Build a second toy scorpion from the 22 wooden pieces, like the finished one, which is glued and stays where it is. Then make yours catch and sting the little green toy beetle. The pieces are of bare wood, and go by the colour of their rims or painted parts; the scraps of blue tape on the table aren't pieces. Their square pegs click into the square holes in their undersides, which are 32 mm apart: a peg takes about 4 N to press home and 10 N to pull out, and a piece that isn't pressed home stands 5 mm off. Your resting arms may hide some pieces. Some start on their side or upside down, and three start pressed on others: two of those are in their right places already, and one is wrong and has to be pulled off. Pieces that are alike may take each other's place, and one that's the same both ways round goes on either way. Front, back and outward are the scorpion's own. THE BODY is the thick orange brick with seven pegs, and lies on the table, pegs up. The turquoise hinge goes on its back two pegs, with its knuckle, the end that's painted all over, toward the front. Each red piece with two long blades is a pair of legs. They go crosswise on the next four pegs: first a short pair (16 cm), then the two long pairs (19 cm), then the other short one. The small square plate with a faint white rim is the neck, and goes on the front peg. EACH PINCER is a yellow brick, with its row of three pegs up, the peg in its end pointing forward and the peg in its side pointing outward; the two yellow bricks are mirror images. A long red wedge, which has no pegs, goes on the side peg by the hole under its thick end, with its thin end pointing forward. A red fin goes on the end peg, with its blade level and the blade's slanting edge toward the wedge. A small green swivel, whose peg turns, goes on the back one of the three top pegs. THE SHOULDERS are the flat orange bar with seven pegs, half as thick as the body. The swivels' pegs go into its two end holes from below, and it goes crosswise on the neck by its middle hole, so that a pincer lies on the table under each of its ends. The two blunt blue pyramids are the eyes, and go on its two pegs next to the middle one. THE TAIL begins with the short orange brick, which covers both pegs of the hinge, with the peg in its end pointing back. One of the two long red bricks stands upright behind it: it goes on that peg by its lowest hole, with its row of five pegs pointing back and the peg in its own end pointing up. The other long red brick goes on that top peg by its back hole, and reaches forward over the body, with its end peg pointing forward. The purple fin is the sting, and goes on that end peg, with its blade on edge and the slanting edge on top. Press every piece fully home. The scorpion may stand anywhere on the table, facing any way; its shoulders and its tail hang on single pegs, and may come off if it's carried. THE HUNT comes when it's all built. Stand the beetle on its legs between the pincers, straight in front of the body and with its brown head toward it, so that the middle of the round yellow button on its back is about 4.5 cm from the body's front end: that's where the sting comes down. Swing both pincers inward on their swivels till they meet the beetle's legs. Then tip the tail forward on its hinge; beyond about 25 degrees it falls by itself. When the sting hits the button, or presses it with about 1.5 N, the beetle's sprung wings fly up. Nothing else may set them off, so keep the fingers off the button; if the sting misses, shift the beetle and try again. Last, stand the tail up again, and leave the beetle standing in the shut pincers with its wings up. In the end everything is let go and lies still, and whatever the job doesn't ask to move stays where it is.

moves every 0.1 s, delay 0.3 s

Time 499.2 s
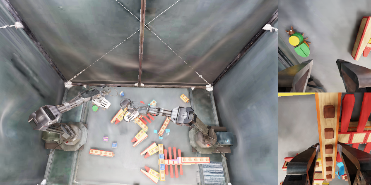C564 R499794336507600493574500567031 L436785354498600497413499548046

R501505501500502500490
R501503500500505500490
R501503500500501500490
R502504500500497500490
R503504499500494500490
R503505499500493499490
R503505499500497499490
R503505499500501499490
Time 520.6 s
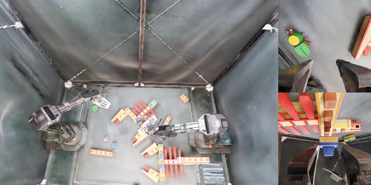C564 R504783331451571551427497432029 L436785354497600497413499548046

R501508498
R501507498
R501508498
R501507498
R501507498
R501508498
R501507498
R501507498
R501507498
R501507498
R501507499
R501506498
R501505499
R500503500
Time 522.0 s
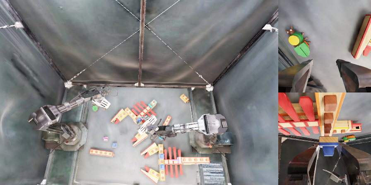C564 R504785330451571551427498432029 L436785354497600497413499548046

R500503500
R501503500
R501503500
hold
hold
R500502500
R500502500
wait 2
R500502500
R500504501
R500505500
R500504500499500500490
R500504500
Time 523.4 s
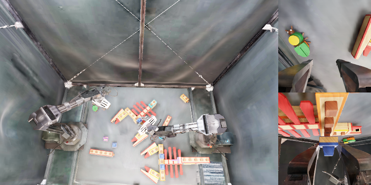C564 R505786330451571550427499431029 L436785354497600497413499548046

R500504500
R502505501
R501503502499501499490
R501504502
R501503501
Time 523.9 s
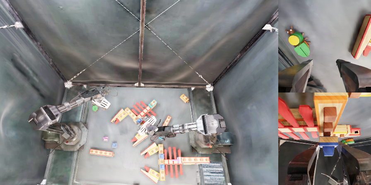C564 R504787330451572550428499431029 L436785354497600497413499548046

R500504502
R501505503
R501505502500501499490
R501505502
R501505501
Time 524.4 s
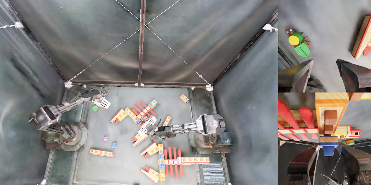C564 R505788329451572549428499430029 L436785354497600497413499548046

R501503500
R501502501
hold
hold
R501504501500501499490
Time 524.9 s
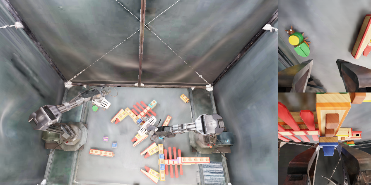C564 R505790330452573550428500431029 L436785354497600497413499548046

R503507502
R504509501498501498490
R504510501497501498490
R505513500498501497490
R504513500500501495490
R504514499501501496490
R504515499502501498490
R506515500501501499490
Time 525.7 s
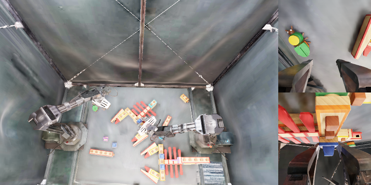C564 R505790330453573549428500431029 L436785354497600497413499548046

R508514501499500500490
R508513502498500498490
R509513503497501496490
R507513502497501496490
R506514501498502496490
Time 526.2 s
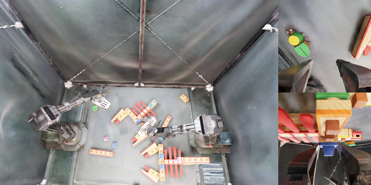C564 R505791330451571551428501431029 L436785354497600497413499548046

R506512501498502497490
R506513502498502497490
R506513501498502497490
R507514502498502497490
R506513502498502497490
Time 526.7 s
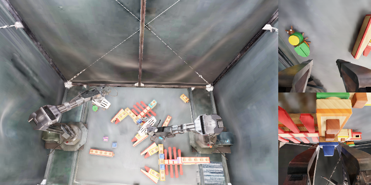C564 R505791330452572550428500430029 L436785354497600497413499548046

R506513502498502497490
R506513502498502497490
R507513502498502497490
R507514501498502497490
R506513501498502497490
R505510501498502498490
R504508502
R502504502499502499490
R501503502
R502504501499501499520
R502505502499501499520
R502504501499501499517
R501501502
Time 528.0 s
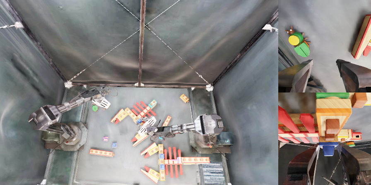C564 R505791330452572550428500430030 L436785354497600497413499548046

R501500503
R501500503
R500500502
R501495503
R500490502
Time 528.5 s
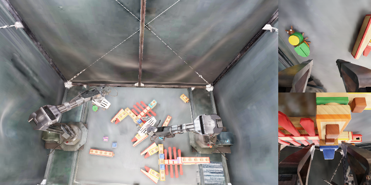C564 R505792330453573549428500431048 L436785354497600497413499548046

R499478503
R497466503500501503500
R491460502498505507500
R486460502495509509500
R482466500492513511500
R479470497491514512500
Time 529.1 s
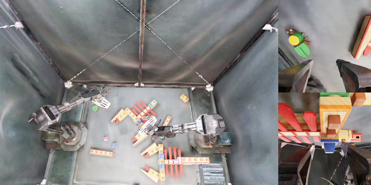C564 R506788329454574549428501431048 L436785354497600497413499548046

R479478496489516513506
R479486495488516512506
R479491493487516511506
R480494493487516510500
R480495492487516510500
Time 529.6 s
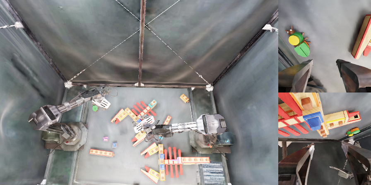C564 R499778329454574549416482448051 L436785354497600497413499548046

R481495492487517510500
R481495491487517510500
R481495490486517510500
R481496489486516510500
R481496489486517510500
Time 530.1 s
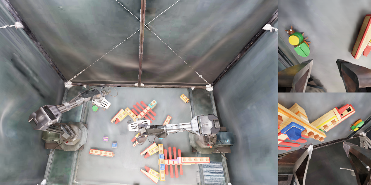C564 R492778327456577546410463476055 L436785354497600497413499548046

R481495488487517510500
R482496488486517509500
R482496487486516509500
R481496486486517509500
R481496485486517509500
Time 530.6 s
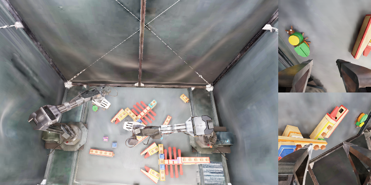C564 R485779323459581542413451508055 L436785354497600497413499548046

R482496484485517509500
R482495484485517509500
R483496484485517508500
R482495483485517508500
R482495482486517508500
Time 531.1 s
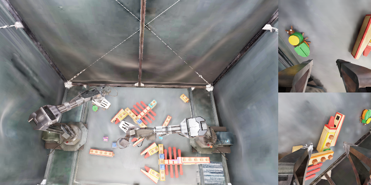C564 R479782318461585536425448540055 L436785354497600497413499548046

R482495481485516508500
R483495481485516508500
R483494480485517507500
R483494480485517507500
R484493479484517507500
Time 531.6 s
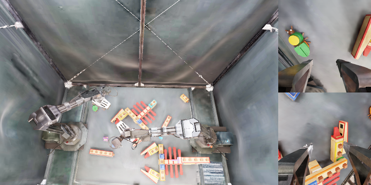C564 R473784312462588528443454568055 L436785354497600497413499548046

R484493478484516506500
R484493479485516506500
R485493478485515505500
R486493478486514505500
R486490479487513505500
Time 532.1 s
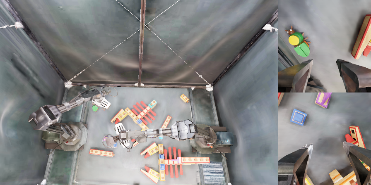C564 R468787305463591518467469589055 L436785354497600497413499548046

R488491481488512504500
R488491481488511504500
R489492483489510504500
R489492484490510504500
R490497485491508504500
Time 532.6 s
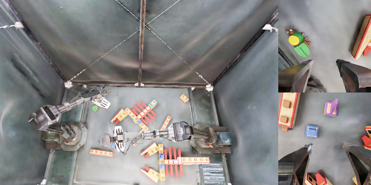C564 R464789297464593509488486598055 L436785354497600497413499548046

R491501486492507504500
R492497491495504504500
R494497493497502503500
R495499495498501503500
R495501496498500503500
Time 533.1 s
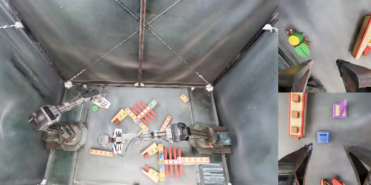C564 R462793292464593502501498600055 L436785354497600497413499548046

R496497496499500503500
R497497497
R497498498
R496498497
R496495498
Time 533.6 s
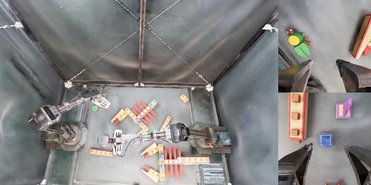C564 R462797291463593501503500600055 L436785354497600497413499548046

R497496497
R497496497
R497494497
R497493497
R496491498
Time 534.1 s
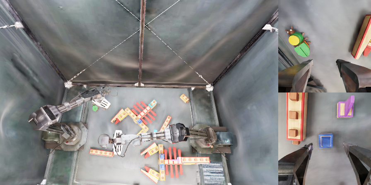C564 R462799291463593501503500600055 L436785354497600497413499548046

R496491497
R497490497
R497491498
R497491498
R497491498
R497490498
R496489498
R497490498
R497491498
R497490498
R496490498
R497490498
R497491499
R496490499
R497491500
R497491499
R497491499
R497490499
R496490498
R496490498
R497491499
R497491499
R496495498
R496500498499501503500
R496507497499500503500
R496511498
R497513498
R498511498
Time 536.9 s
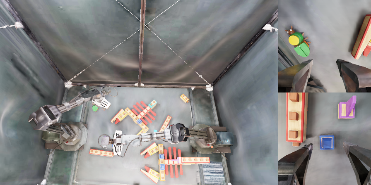C564 R461801291462592501503500600055 L436785354497600497413499548046

R499508499
R498504499
R499503499499500501460
R499500500499501501460
R498497499499500501460
